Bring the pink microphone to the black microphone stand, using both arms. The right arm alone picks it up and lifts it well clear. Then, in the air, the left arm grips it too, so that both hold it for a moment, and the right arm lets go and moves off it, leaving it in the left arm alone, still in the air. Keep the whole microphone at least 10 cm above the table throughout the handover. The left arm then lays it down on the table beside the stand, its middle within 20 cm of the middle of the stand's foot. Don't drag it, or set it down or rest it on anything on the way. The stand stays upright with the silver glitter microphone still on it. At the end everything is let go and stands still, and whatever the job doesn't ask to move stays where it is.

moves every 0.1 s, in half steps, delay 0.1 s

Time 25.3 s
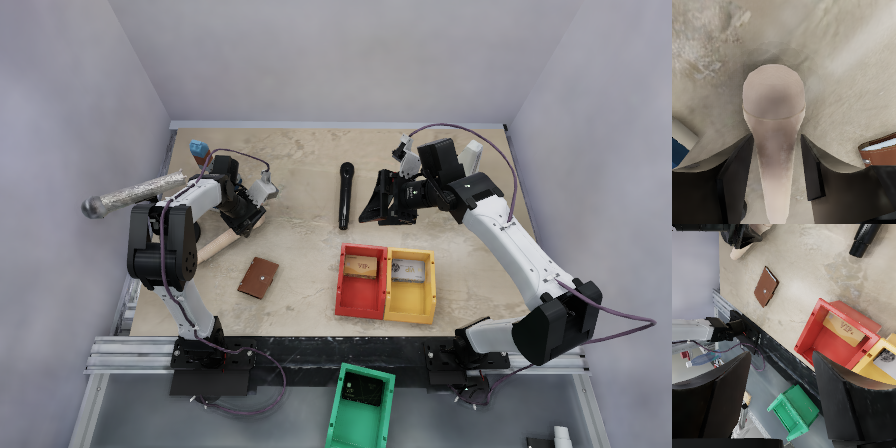C561 R515676351429564527570568523065 L431733374521596520564502423046

L496506486494498501490
L496506486494498501490
L496506486494498501490
L497506488
L498506490
L498506490
L498506490
L498506490
L498506490
L498506490
L498506490
L498506490
L498506490
L498506490
L498506490496500502522
L498504490496500502522
L498504490496500502521
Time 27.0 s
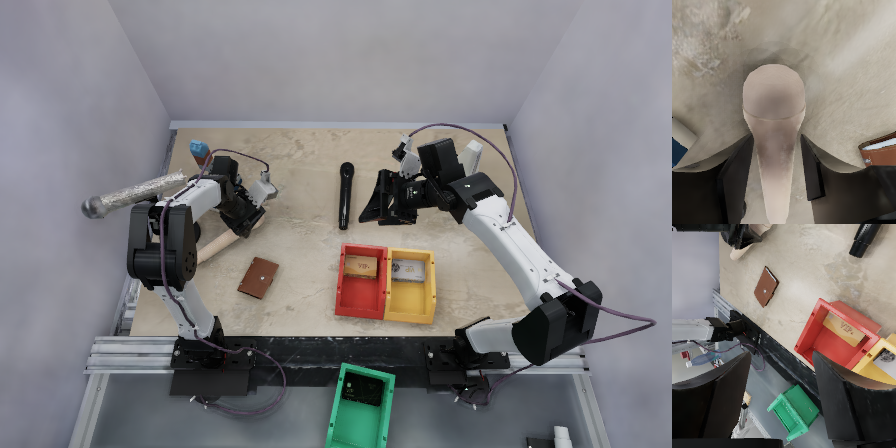C561 R515676351429564527570568523065 L430734372520597517565500424064

L503494505
L508472519507502498500
L508456519507502498500
L508420519507502498500
L507384526510502498500
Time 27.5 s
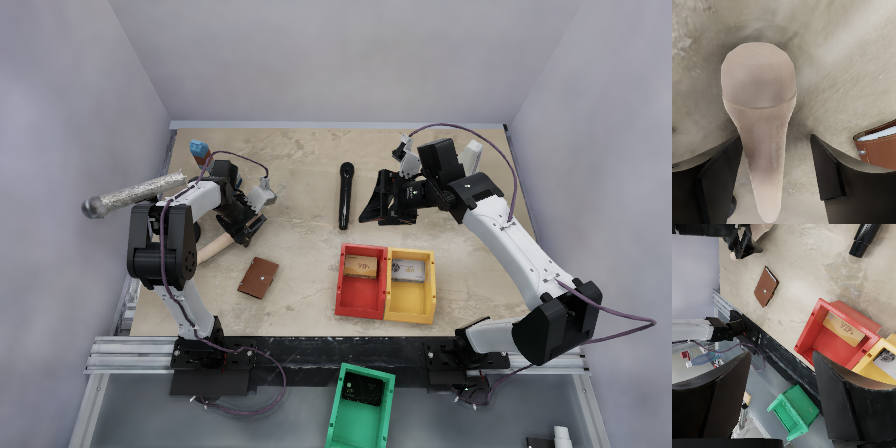C561 R515676351429564527570568523065 L430734369519597511565496424066

L507358529514502498500
L508344525515502497500
L508380512512502497500
L507422503507502498500
L507460498
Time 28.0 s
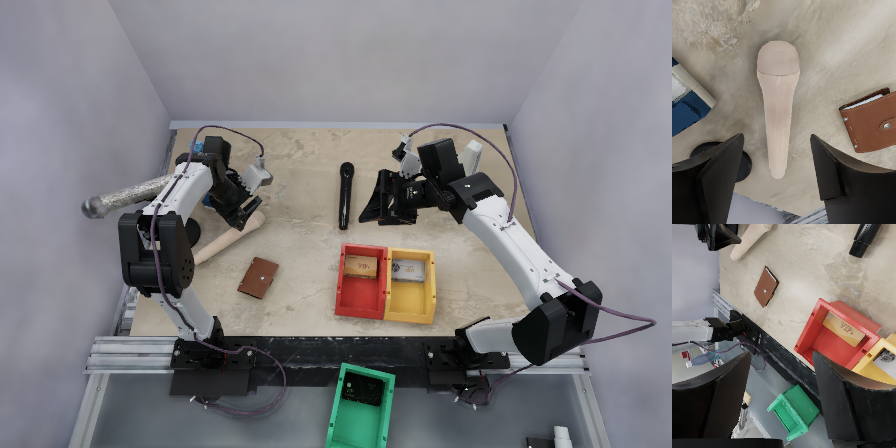C561 R515676351429564527570568523065 L429715372519597514565498424066

L509472502
L509470515510502498500
L511470519512502497500
L509470520512500497500
L509476518511500496500
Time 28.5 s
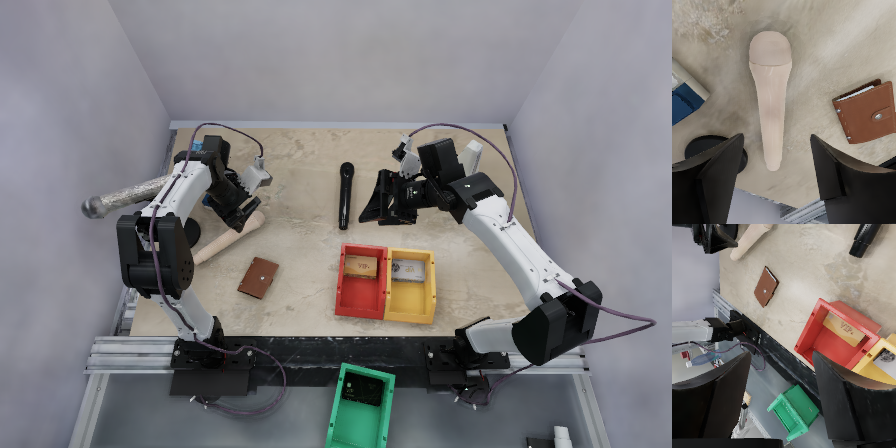C561 R515676351429564527570568523065 L429714371519597514565498424066

L507482513508500496500
L505490507
L507498503
L506502502
L504502501
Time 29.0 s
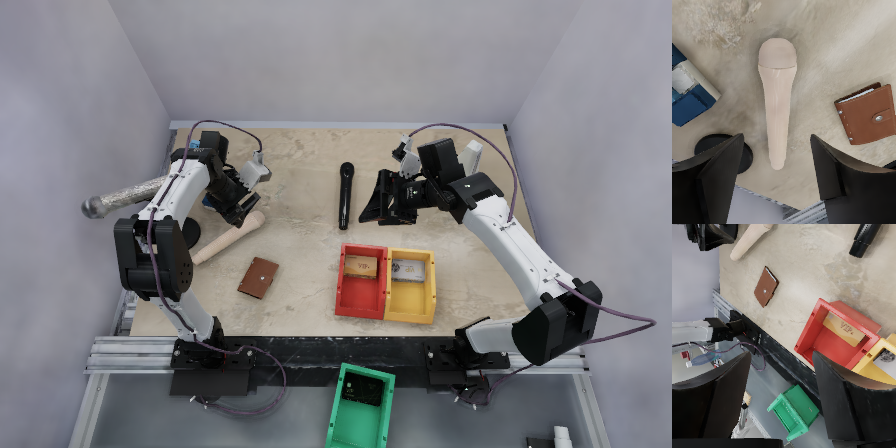C561 R515676351429564527570568523065 L430711373520597517565500424066

hold
hold
hold
hold
hold
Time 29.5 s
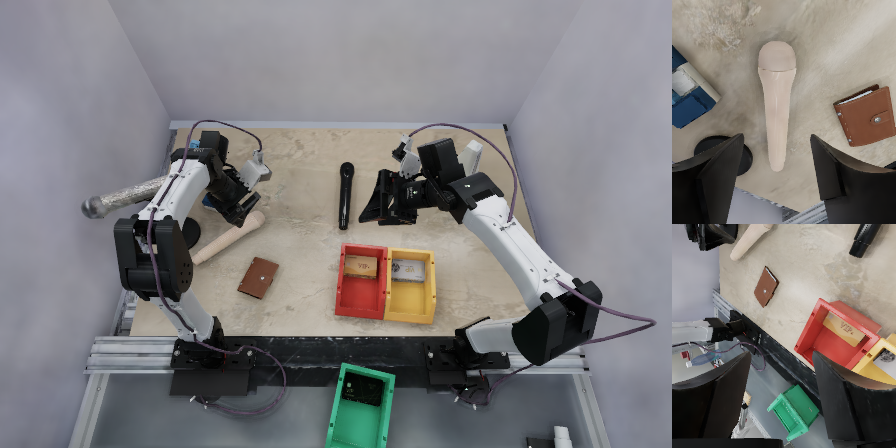C561 R515676351429564527570568523065 L430711373521596517565500424066

hold
hold
hold
hold
hold
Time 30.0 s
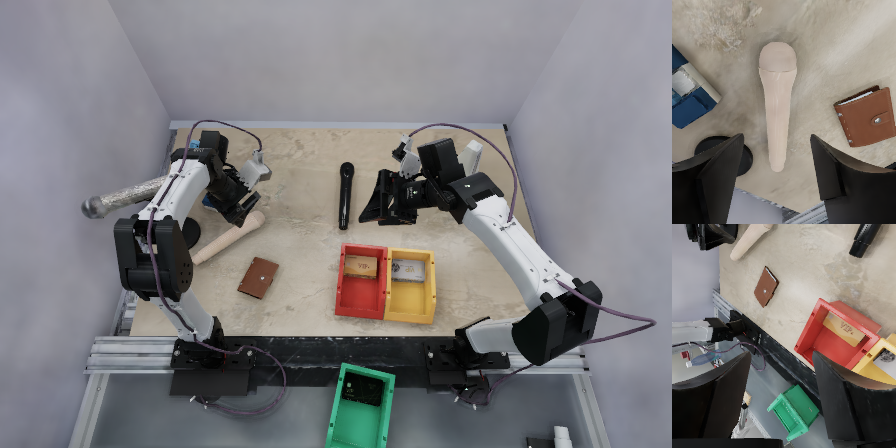C561 R515676351429564527570568523065 L430711373521596518565500424066

hold
hold
hold
hold
hold
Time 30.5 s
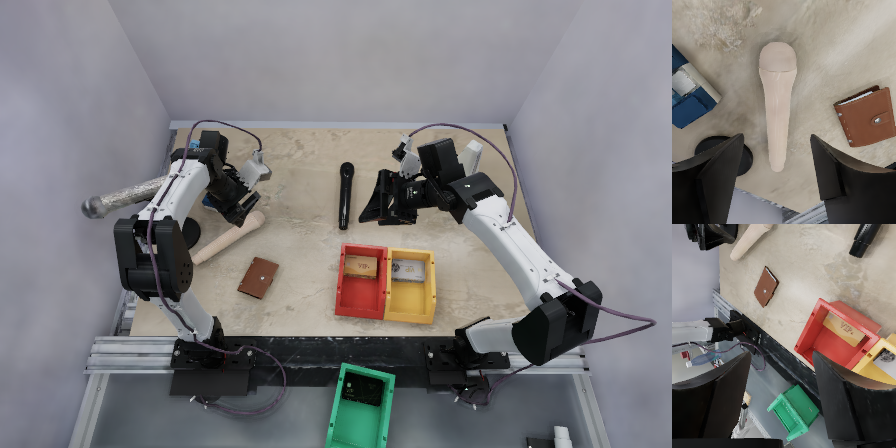C561 R515676351429564527570568523065 L430711373521596518565500424066

hold
hold
hold
hold
hold
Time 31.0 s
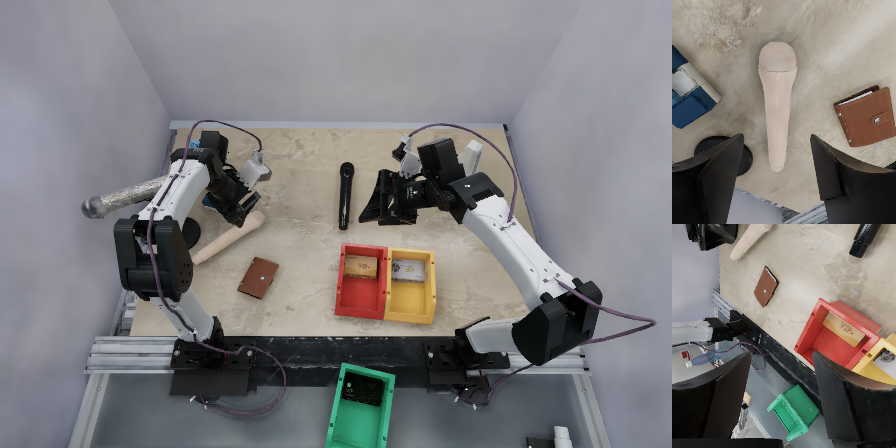C561 R515676351429564527570568523065 L430711373521596518565500424066

done
